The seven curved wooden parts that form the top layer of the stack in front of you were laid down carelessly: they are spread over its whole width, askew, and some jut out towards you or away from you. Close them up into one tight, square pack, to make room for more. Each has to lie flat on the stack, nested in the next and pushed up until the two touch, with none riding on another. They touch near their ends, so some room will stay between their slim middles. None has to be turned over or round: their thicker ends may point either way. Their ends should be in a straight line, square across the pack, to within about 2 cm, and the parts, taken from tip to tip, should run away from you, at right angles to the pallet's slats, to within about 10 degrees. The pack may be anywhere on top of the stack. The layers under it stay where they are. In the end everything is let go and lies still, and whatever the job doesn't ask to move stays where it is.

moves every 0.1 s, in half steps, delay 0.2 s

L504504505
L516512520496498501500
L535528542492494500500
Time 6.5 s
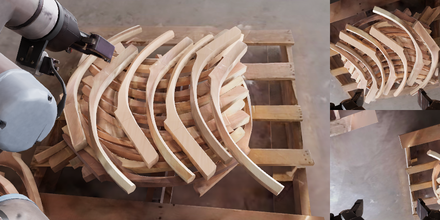C552 R625612301518588543407502536087 L457611372518587546408499538088

L557552569486492502500
L578576598480488502500
L596606622474484503500
L610640643468480505500
L616676656466478506500
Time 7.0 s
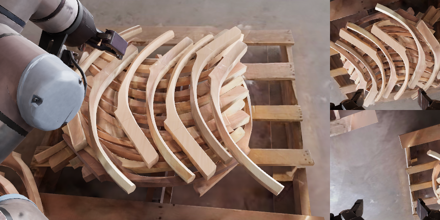C552 R625612301518588543407502536087 L464618381515590541406500535088

L590646624472482504500
L588674626472480504500
L584702626470478504500
L566666600476482505500
L565698602473480506500
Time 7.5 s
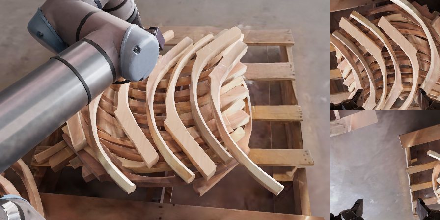C552 R625612301518588543407502536087 L479641401510596527403503525088

L560724599471478506500
L545684577476482505500
L541708576474480505500
L534720567474480505500
L528734561474480505500
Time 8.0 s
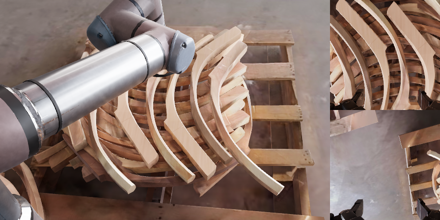C552 R625612301518588543407502536087 L488671415504599514401502514088

L521730550477480507500
L513704538479482506500
L507656525485486504500
L504604515490492503500
L503560510494494502500
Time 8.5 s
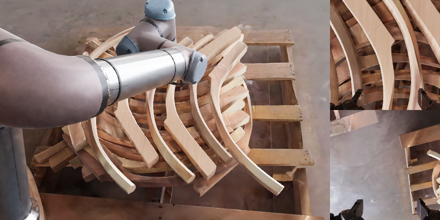C552 R625612301518588543407502536087 L491703423500600503400500504088

L502532506
L501516504
L501508502
L501504502
hold
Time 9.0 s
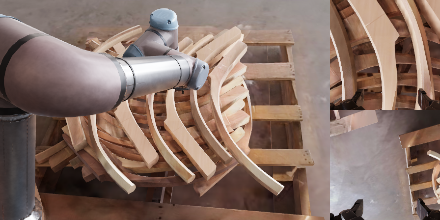C552 R625612301518588543407502536087 L492711424499600500400499502088

hold
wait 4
L500504500500502500465
L499508498500502500465
L499512498500502500465
L499516498
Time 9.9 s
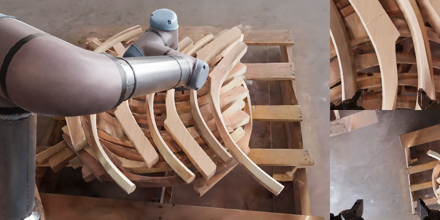C552 R625612301518588543407502536087 L492711424500600500400500502087

L499526498500500500481
L499536498
L499532498
L499538498
L499540498
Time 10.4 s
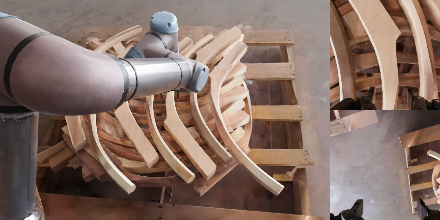C552 R625612301518588543407502536087 L492714425500600500400500502053

L499544498
L499546498
L499540498
L499532498
L499522496498500501460
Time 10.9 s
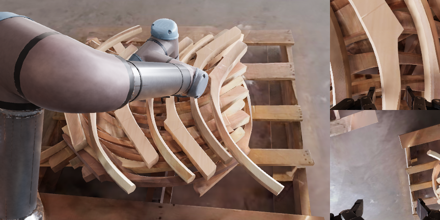C552 R625612301518588543407502536087 L492721425500600500400500502053

L499512496498500501460
L499506496500500500460
L499502498
L498496499500500500464
L498490499500500500466
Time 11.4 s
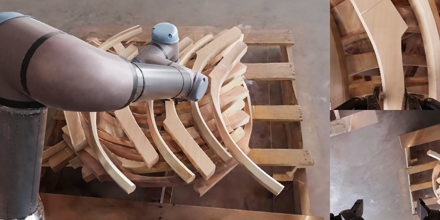C552 R625612301518588543407502536087 L492723424500600500400500502035

L490490488500498500466
L484492480500496500466
L477494471500494500490
L477496471500494500490
L475496478
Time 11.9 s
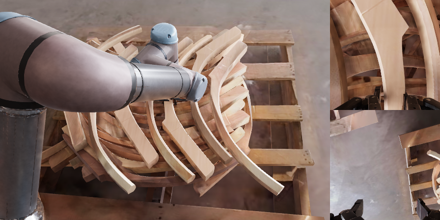C552 R625612301518588543407502536087 L491722423500600500400500501035

L475496486
L479496493
L482496497
L487498498
L489498499
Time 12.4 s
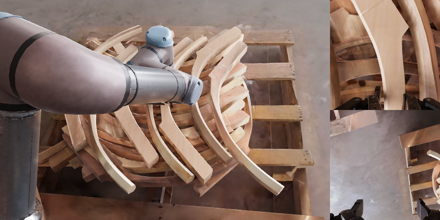C552 R625612301518588543407502536087 L488722420500600500400500499035

L492498500
L494496500
L496496499500500500514
L498496499500500500509
L498492499500500500509
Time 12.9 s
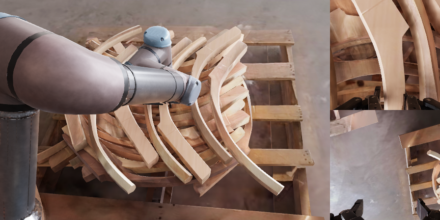C552 R625612301518588543407502536087 L487722420500600500400500499035

L498488499500500500509
L498462501
L500438500
L500428500500500500509
L500428500500500500509
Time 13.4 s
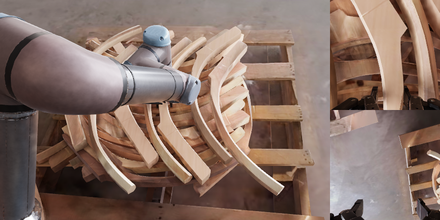C552 R625612301518588543407502536087 L486719420500600500400500499044

L500446500500500500509
L500464500500500500509
L500478500
L500488500
L499494498
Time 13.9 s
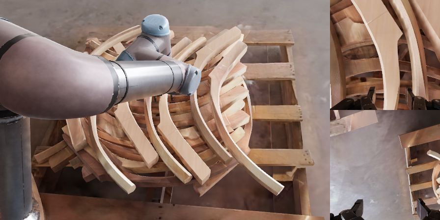C552 R625612301518588543407502536087 L486712420500600499400500499053

hold
hold
hold
L500504500
L500504500
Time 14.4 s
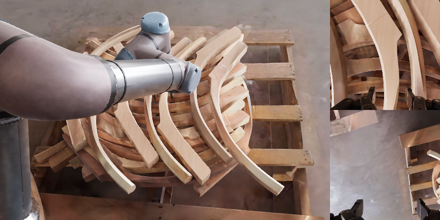C552 R625612301518588543407502536087 L486711420500600500400500499053

L500504500
L500504500
L500504500
L500504500
L500504500
L500504500
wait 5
L507498509500502500500
L526496532500506500500
L555494567500512500500
L584492603500520500500
L611494632500526500500
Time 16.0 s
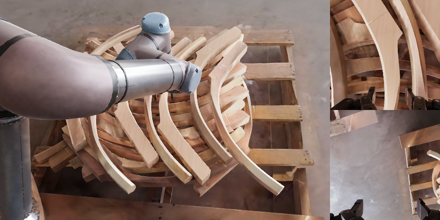C552 R625612301518588543407502536087 L488711422500600499400500500053

L628496648500530500500
L635498652500532500500
L630502642500530500500
L614504621500528500500
L586504590502522499500
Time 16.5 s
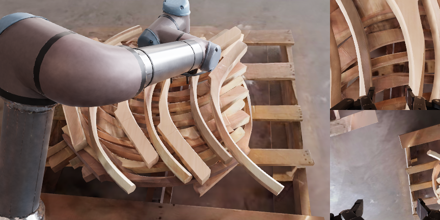C552 R625612301518588543407502536087 L505710443500600499401500514053

L558502558502514499500
L535502534500508500500
L518500518
L509500508
L505498503
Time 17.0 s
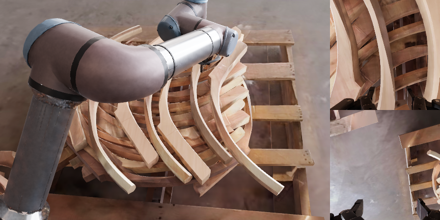C552 R625612301518588543407502536087 L515711454500600500403500522053

hold
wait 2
L502510499
L502524499
L502536499
L502540499
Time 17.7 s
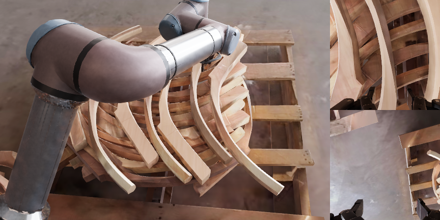C552 R625612301518588543407502536087 L516711454500600499403500523053

L500544500
L500546500
L500548500
L499550498
L499542498
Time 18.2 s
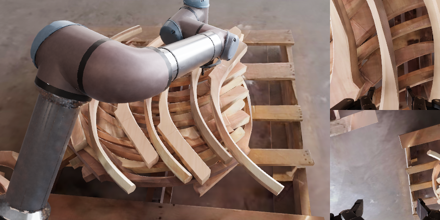C552 R625612301518588543407502536087 L516717454500600499403500523053

L499534498
L500522500502500499460
L500512500500500500460
L500506500500500500460
L498502501
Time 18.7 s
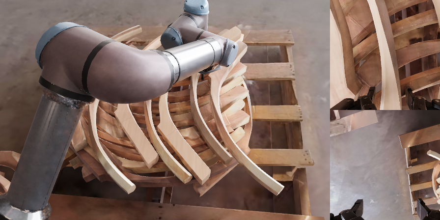C552 R625612301518588543407502536087 L516722454500600500403500523053

L498496501501500502463
L496490501501500502466
L489490491501498502466
L484490482501496502466
L480490474
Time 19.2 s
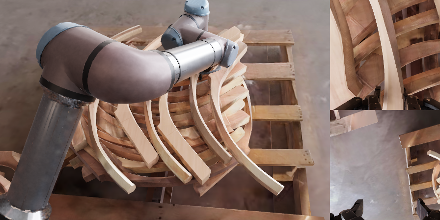C552 R625612301518588543407502536087 L516723454500600499403500523035

L477492469502494499490
L476492467502494499490
L476492467502492499490
L475492465502492499490
L473492464502492499490
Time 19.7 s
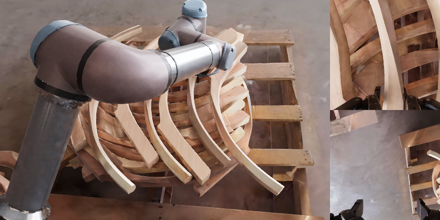C552 R625612301518588543407502536087 L513722449499600499402499521035

L475494465502492499490
L474494466502492499490
L473494464502492499490
L475494465502494499490
L475494465501494498490
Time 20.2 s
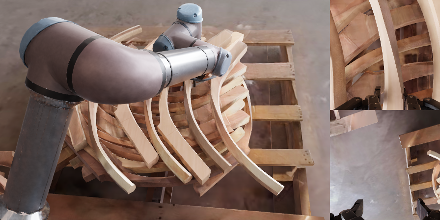C552 R625612301518588543407502536087 L509722444499600499401499517035

L475496464501492498490
L475496465501492498490
L474496466502492499490
L473496464502492499490
L474496468500492500490
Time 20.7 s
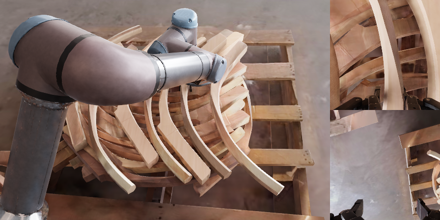C552 R625612301518588543407502536087 L506722438500600499401500513035

L474496476
L473494485
L477494494
L479494500
L485494500
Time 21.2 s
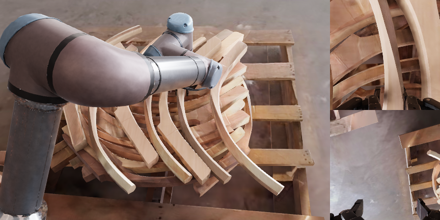C552 R625612301518588543407502536087 L502722434499600499401500510035

L488496501
L490496503
L492496502
L494496502502500499514
L494496502502500499509
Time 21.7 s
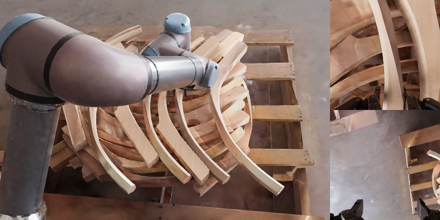C552 R625612301518588543407502536087 L501722434500600499401500510035

L494490502502500499509
L494486502502500499509
L497460503
L498436501
L496428501500500500510
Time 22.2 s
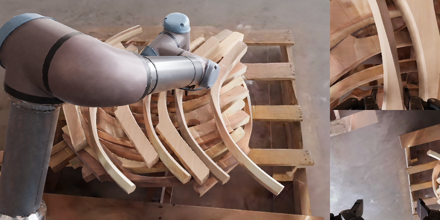C552 R625612301518588543407502536087 L501721434500600500401500510043

L499428502500500500510
L499446502500500500510
L499464502500500500509
L499478502
L499486502
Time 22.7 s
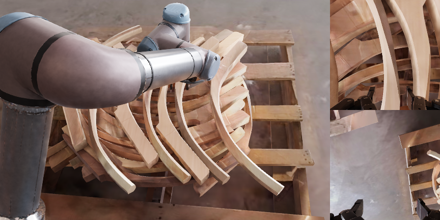C552 R625612301518588543407502536087 L501712434500600499401500510053

L497490503
L497492503
L496494501
L498496501
hold
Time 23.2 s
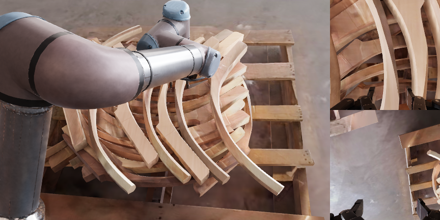C552 R625612301518588543407502536087 L500711434500600499401500511053

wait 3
L538500489502496499500
L626502462502490499500
L712502428502484499500
L695502433500486500500
L689504427500488500500
L628504446498492501500
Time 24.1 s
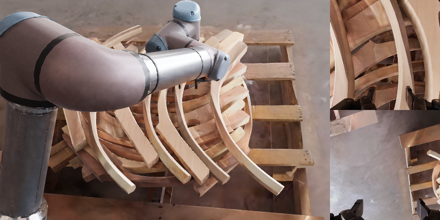C552 R625612301518588543407502536087 L516710429500600500400500506053

L583504464
L546504478
L524504489
L511504495
L507504496
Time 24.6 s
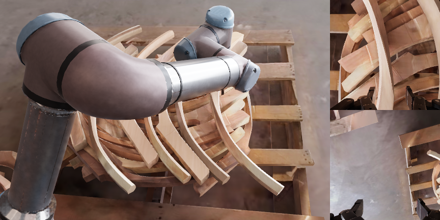C552 R625612301518588543407502536087 L531710423500600500400500503053

L504504499
L504504499
L502504499
L502504499
L501504498
L501504498
L501504498
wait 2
L502514499
L502526499
L502536499
L500538500
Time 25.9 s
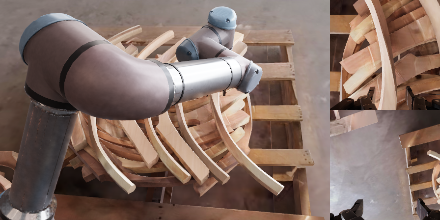C552 R625612301518588543407502536087 L532712423500600499400500503053

L500542500
L500544500
L500546500
L500548500
L500540500
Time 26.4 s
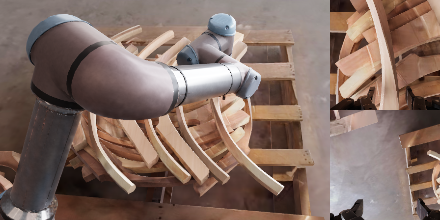C552 R625612301518588543407502536087 L532718423500600499400500503053

L501530502
L501520502500500500460
L501510502500500500460
L500504500500500500460
L500500500
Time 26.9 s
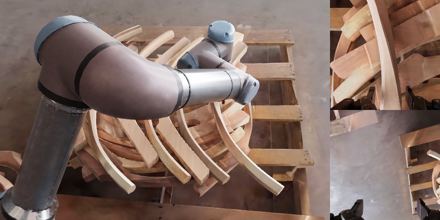C552 R625612301518588543407502536087 L532723423500600499400500503045

L496494501501500502463
L496488501502500501466
L486488508502502501466
L477488515501504502466
L473488520
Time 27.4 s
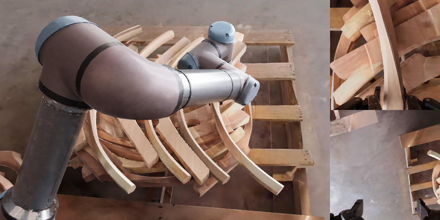C552 R625612301518588543407502536087 L532723422500600499400500503035

L466490526502506499490
L463490531501506498490
L463490531501508498490
L463490531501508498490
L461492532502508499490
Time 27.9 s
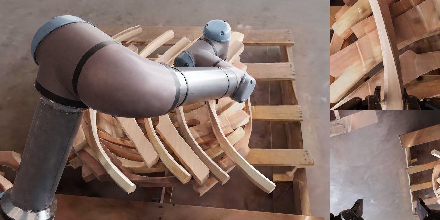C552 R625612301518588543407502536087 L527723425499600499400499506035

L465492531502508499490
L463494531502506499490
L461496532502508499490
L463498529500506500490
L461498530500508500490
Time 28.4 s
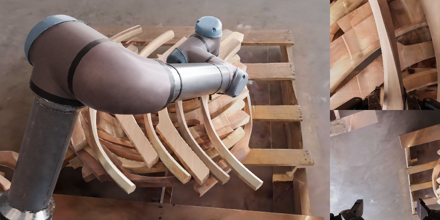C552 R625612301518588543407502536087 L522722429500600500400500510035

L461498532500508500490
L461496530500508500490
L465496525
L468496518
L474496512
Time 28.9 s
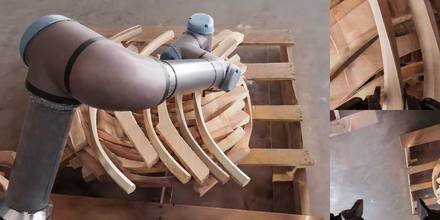C552 R625612301518588543407502536087 L516722433500600499401500514035

L477496509
L483496507
L483496507
L485496506
L489496505
